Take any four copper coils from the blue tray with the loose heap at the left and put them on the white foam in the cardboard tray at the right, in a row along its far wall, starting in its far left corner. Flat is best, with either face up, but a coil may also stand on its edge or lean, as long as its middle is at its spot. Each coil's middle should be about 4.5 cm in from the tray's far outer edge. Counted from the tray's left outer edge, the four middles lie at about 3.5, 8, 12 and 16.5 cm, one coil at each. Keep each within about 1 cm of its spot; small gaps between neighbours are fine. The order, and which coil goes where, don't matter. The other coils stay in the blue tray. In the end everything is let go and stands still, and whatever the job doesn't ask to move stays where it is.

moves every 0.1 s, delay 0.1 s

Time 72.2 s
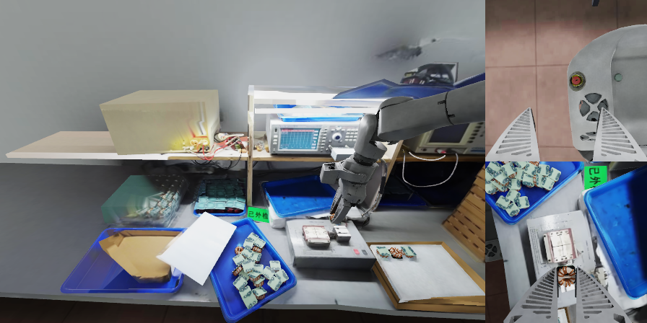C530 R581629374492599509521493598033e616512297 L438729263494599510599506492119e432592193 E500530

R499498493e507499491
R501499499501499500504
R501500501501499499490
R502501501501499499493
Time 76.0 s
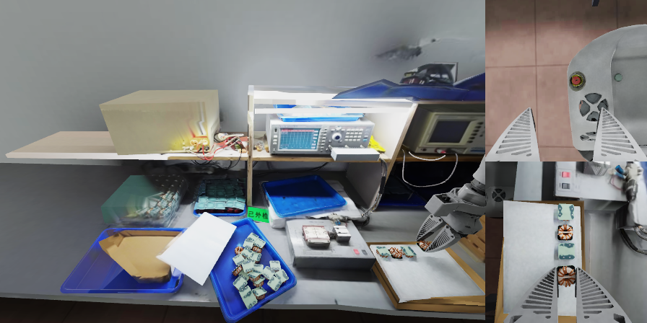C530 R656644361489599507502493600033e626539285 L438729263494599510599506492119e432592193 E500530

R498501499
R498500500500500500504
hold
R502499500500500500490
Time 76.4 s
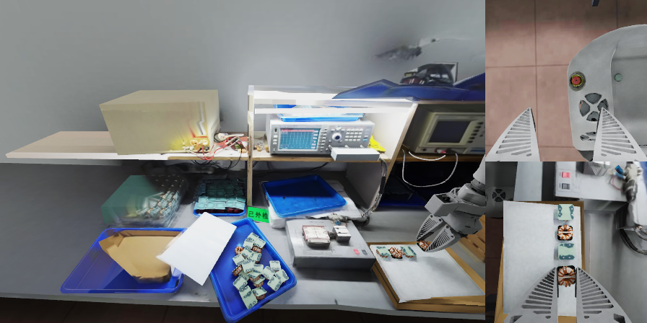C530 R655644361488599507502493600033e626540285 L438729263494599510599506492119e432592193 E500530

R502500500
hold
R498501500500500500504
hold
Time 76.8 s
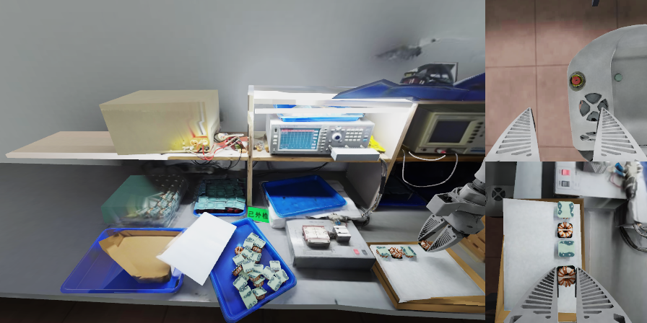C530 R655644360488599507501493600033e625540285 L438729263494599510599506492119e432592193 E500530

R502499501500500500490
R503500500
R499502499e501500498
R498500500500500500504e502497496
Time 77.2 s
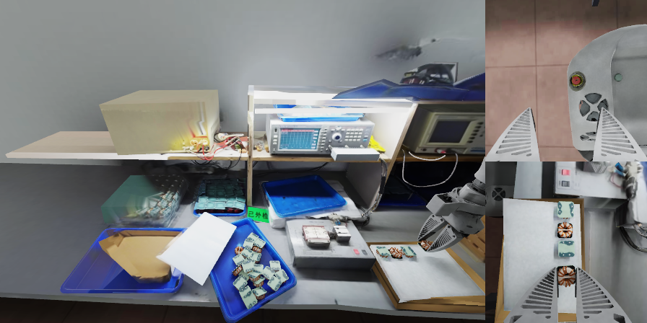C530 R656644359488599506502494600033e625541286 L438729263494599510599506492119e432592193 E500530

R498498503e502498497
R502505501501501500490
R502512500
R498516501
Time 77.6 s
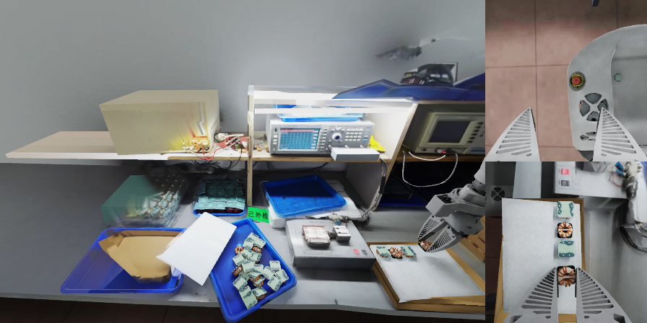C530 R656646361489599507502493600033e625542285 L438729263494599510599506492119e432592193 E500530

R497515501500500500504
R498514499
R499512500499500500490e493517506
R499511500e492518506
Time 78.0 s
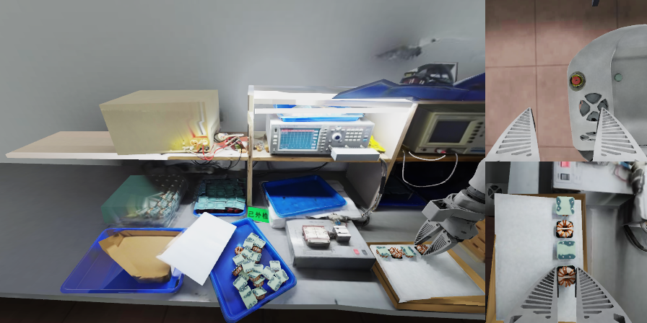C530 R655649363488599509503491600033e624546287 L438729263494599510599506492119e432592193 E500530

R500514493
R499509495499500500504
R499505498
R499503499500500501490
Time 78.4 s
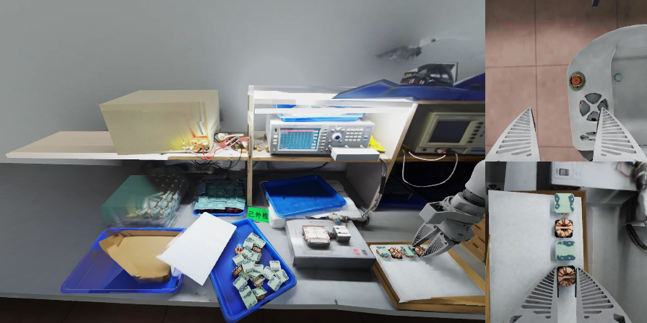C530 R656653361489599507502493600033e621550288 L438729263494599510599506492119e432592193 E500530

R499502499
R499503498
R498502499499499500504
R498502499
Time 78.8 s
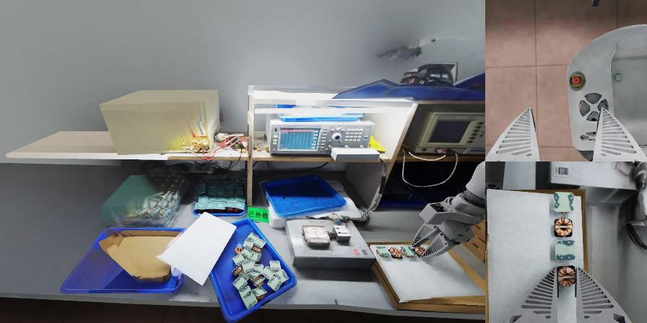C530 R656653361488599508502493600033e621552289 L438729263494599510599506492119e432592193 E500530

R499501499500500500490
R501501498500500500514
R501500499500500500511
R501500500500500500508
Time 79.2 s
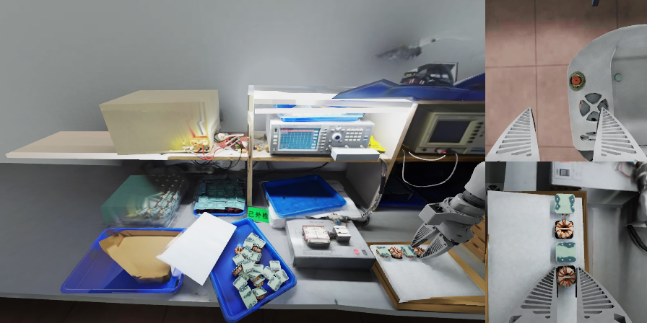C530 R655654361488599507502493600042e620553289 L438729263494599510599506492119e432592193 E500530

hold
hold
hold
R500496500
R500492500
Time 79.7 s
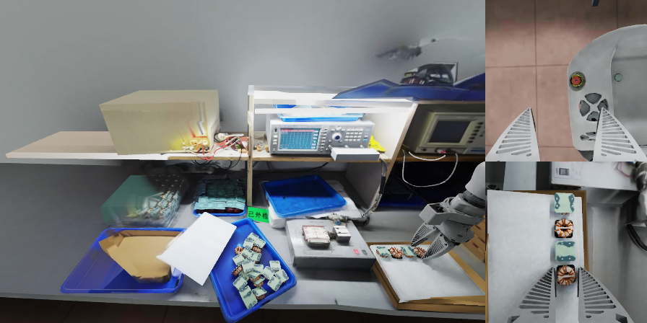C530 R655653361488599507502493600042e621552288 L438729263494599510599506492119e432592193 E500530

R500487501
R500485501e513469493
R501483501501501499540e513468492
R500476510502499498540e511467494
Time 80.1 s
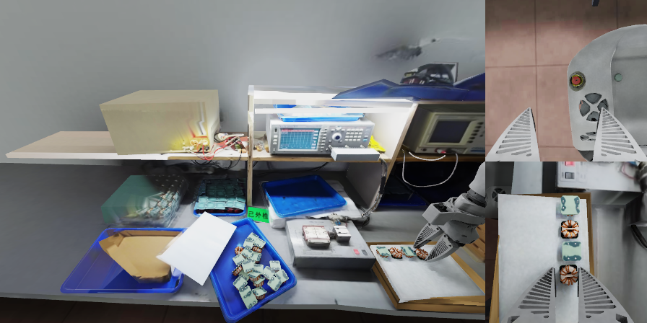C530 R655652357486599504503497600059e622548288 L438729263494599510599506492119e432592193 E500530

R501470516504499498540e510468494
R499473512503499498540e509470492
R498479507502500499531e510471489
R499487503502500498514e510472488
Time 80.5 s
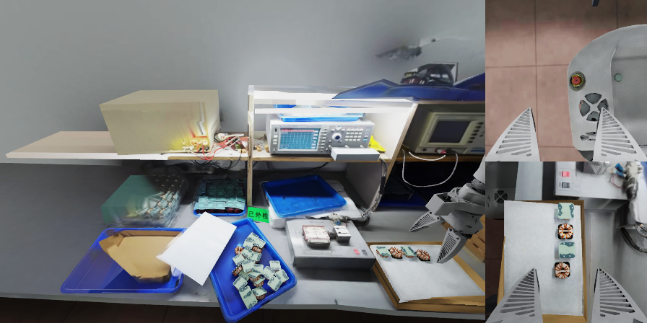C530 R655643360487599505502495600116e623544288 L438729263494599510599506492119e432592193 E500530

R499488502e512468486
R499485501e513465485
R500483501502501498500e513465483
R501483500502502498500e514465481
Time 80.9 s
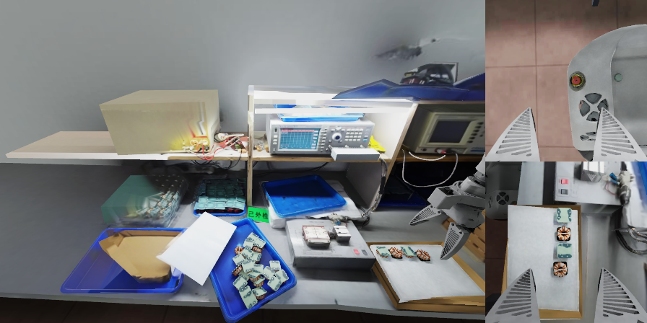C530 R655638361486599505501495600119e623542289 L438729263494599510599506492119e432592193 E500530

R500483500502502498500e514465480
R499486503503502498500e513472479
R501499497502500496500e514468479
R498500498502501498500e515461479
